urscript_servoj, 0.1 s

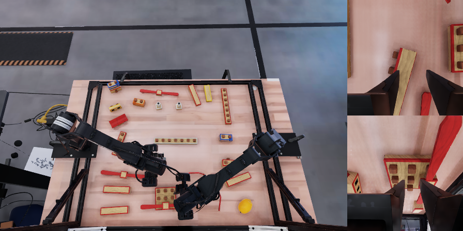R joints 33 127 99 -35 14 -153, -248 7 65, -2 49 -87, -100 -4 0, 19. L joints -21 104 72 -42 -6 -21, -124 95 74, 1 -29 -96, -100 -1 -1, 37. Camera -301 15 1024, 42 0 -91, -1 -100 0
servoj([0.5710, 2.2238, 1.7197, -0.6039, 0.2523, -2.6775]) # right
rq_move(194) # right
servoj([-0.3684, 1.8177, 1.2647, -0.7415, -0.1042, -0.3635]) # left
rq_move(137) # left

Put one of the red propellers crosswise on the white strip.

rq_move(197) # right
servoj([-0.4611, 1.8173, 1.2634, -0.7110, -0.1539, -0.4537]) # left
rq_move(141) # left
